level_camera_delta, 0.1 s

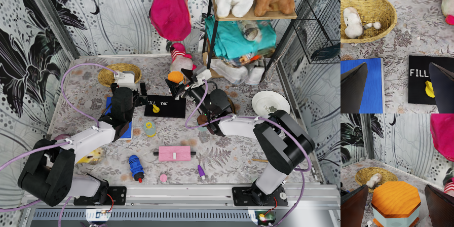R 2 595 512, -62 -31 72, 76 0 66, 75. L -177 694 516, 3 25 97, 100 -1 -3, 81. Camera 852, -3 86 50, 100 3 0

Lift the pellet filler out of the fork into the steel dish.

R495516505495499497499 L500500500500500500501
